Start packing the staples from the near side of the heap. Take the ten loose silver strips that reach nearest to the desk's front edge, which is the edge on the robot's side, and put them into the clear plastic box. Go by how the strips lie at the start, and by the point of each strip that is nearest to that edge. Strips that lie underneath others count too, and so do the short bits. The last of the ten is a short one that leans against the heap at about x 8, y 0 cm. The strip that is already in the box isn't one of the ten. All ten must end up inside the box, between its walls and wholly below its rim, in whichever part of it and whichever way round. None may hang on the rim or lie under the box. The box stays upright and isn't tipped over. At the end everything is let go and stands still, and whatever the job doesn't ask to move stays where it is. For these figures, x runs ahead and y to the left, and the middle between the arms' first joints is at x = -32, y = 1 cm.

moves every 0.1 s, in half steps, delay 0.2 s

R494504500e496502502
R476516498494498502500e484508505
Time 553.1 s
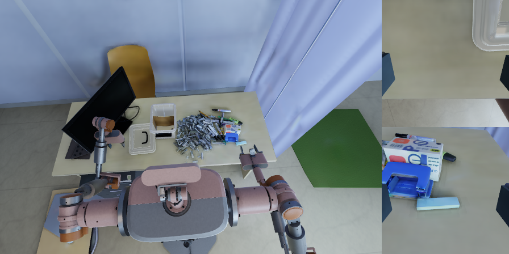C560 R580787381495538592600495507078e601759231 L372787384501600499600499505078e368765322

R448530496488496503500e471520514
R422538496484496505500e456528521
R398540495480494505500e444534530
R378538493478490504500e435538537
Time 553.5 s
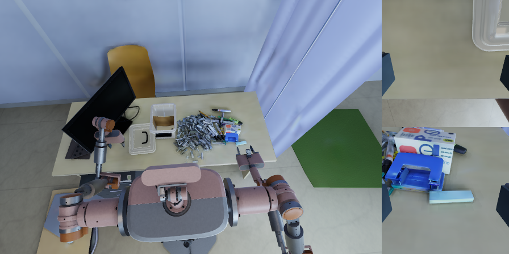C560 R573792380493544589599496510078e598762234 L372787384501600499600499505078e368765322

R364530492478488504500e429538545
R356518490478488504500e422536550
R351502485478486502500e418534556
R353488481480486501500e415528560
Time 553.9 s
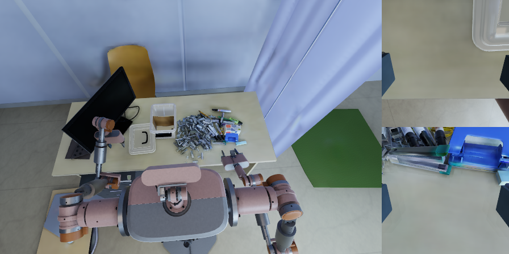C560 R548800379486559580599501517078e584770242 L372787384501600499600499505078e368765322

R361474480482486499500e415522560
R373462479486486497500e419516560
R389454476488488495500e426510559
R406450475490490495500e430506555
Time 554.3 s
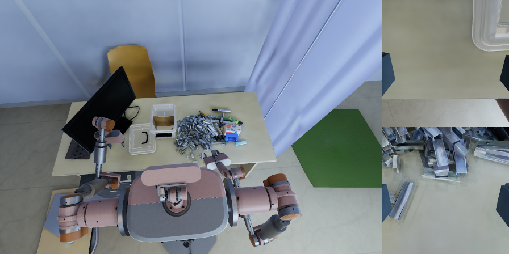C560 R519798374480570568597502526078e568775254 L372787384501600499600499505078e368765322

R424450476492492495500e441500546
R439456480496494496500e451498537
R457466485498496498500e466496526
R475480490e477498514
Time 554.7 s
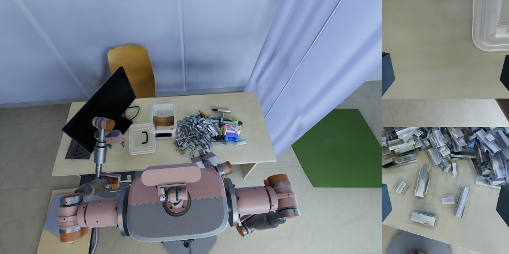C560 R502789369479576562595500532078e555777265 L372787384501600499600499505078e368765322

R490492495e490498503
hold
hold
hold
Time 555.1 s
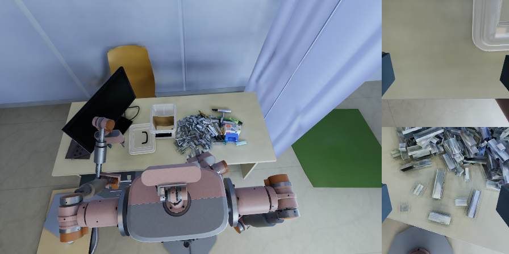C560 R497785368479576561594499533078e552777268 L372787384501600499600499505078e368765322

hold
R498504502496500498460
R496506504494502498460
R493512508488504497468e500510560
R493518512482504497484e500510582
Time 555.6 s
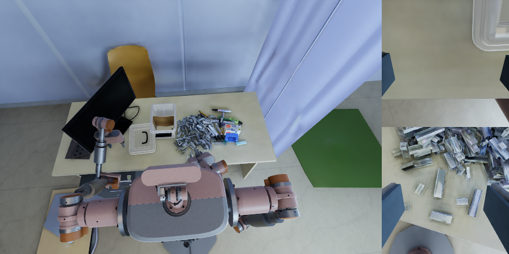C560 R497785368479577560594499533051e550776270 L372787384501600499600499505078e368765322

R491522519478504492494
R488528523473506490500
R484530523469506492500e469488596
R486532523469508492500e484486607
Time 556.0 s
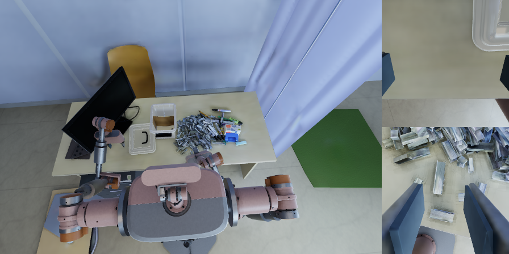C560 R496790370485586549596500530028e547777283 L372787384501600499600499505078e368765322

R488530525471506490500
R488528521473506492500
R491516515482504497500e505488565
R495514510490502497500e516494551
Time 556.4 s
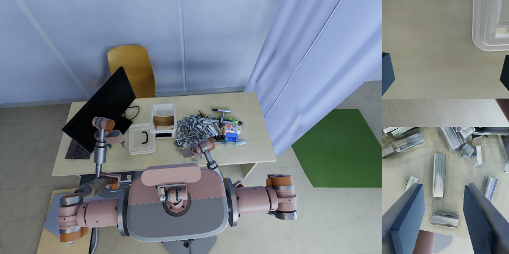C560 R494796374493595531597499525028e541774300 L372787384501600499600499505078e368765322

R497518508492502495500
R498516506492502497500
R496514506492500499500e519496538
R498510504e529498542
